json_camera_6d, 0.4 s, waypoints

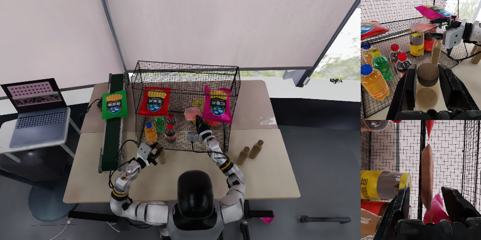R 85 -3 1094, -34 -72 61, -5 -63 -78, 41. L -94 117 974, 62 -54 57, 78 52 -36, 26. Camera 1129, -1 -55 -83
{"right": {"position": [0.085, -0.003, 1.094], "rotation": [-0.941, 0.293, -0.172, -0.055, -0.629, -0.775], "gripper": 0.041}, "left": {"position": [-0.094, 0.117, 0.974], "rotation": [0.101, -0.663, -0.741, 0.778, 0.517, -0.357], "gripper": 0.026}}

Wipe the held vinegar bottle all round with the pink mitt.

{"right": {"position": [0.082, -0.002, 1.093], "rotation": [-0.935, 0.300, -0.189, -0.045, -0.631, -0.775], "gripper": 0.000}, "left": {"position": [-0.094, 0.118, 0.975], "rotation": [0.101, -0.664, -0.741, 0.777, 0.517, -0.357], "gripper": 0.000}}
